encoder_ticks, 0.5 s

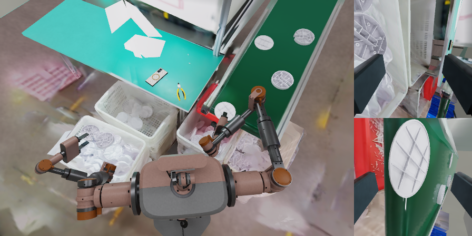R joints -3 88 -15 -126 41 135 48, 399 -281 531, 81 -40 -43, 38 -19 90, 77. L joints -106 -84 25 -122 -63 125 -34, 381 554 445, 71 -49 -50, 41 -28 87, 60. Camera -122 21 1606, 46 -3 -89, -8 -100 -1
2012,3051,1880,617,2512,3585,2596,77,842,1095,2331,662,1332,3465,1656,60

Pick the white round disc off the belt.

2020,3027,1852,646,2483,3530,2574,78,840,1095,2330,662,1333,3467,1658,60
